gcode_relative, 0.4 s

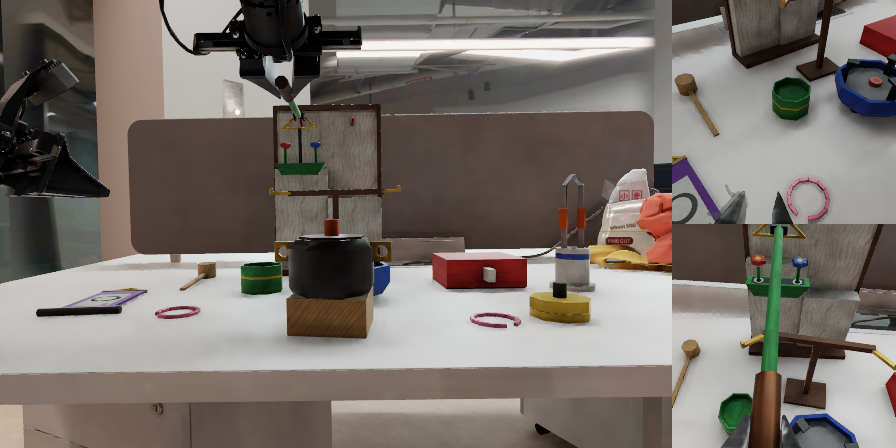R 474 58 265, 93 4 -36, 5 -100 0, 14. L 415 263 146, 77 -53 -34, -57 -82 1, 14. Camera -32 -14 118, 100 3 -3, 3 -100 -2

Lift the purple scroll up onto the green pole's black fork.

T1 G91 G1 X11.6 Y0.1 Z-0.1 A-0.2 B0.1 C-0.1 S0.0
T2 G91 G1 X0.0 Y0.0 Z0.0 A0.0 B0.0 C0.0 S14.4
